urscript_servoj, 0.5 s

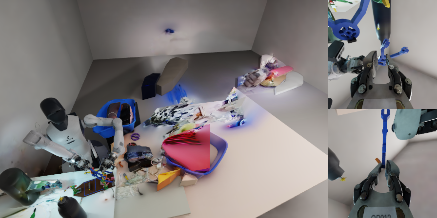R joints -130 97 127 -104 -84 -4 43, 540 101 389, 85 50 -15, -43 83 35, 10. L joints 24 -31 -14 -83 -158 38 -8, 559 173 316, 48 -86 -15, 88 48 5, 21. Camera 1532 217 1658, -66 42 -62, 53 85 0
servoj([-2.2654, 1.6845, 2.2091, -1.8187, -1.4645, -0.0711, 0.7453]) # right
rq_move(234) # right
servoj([0.4267, -0.5388, -0.2376, -1.4424, -2.7602, 0.6600, -0.1437]) # left
rq_move(213) # left

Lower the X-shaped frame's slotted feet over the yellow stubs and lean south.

rq_move(255) # right
servoj([0.4329, -0.4910, -0.2402, -1.4617, -2.7604, 0.6840, -0.1590]) # left
rq_move(211) # left
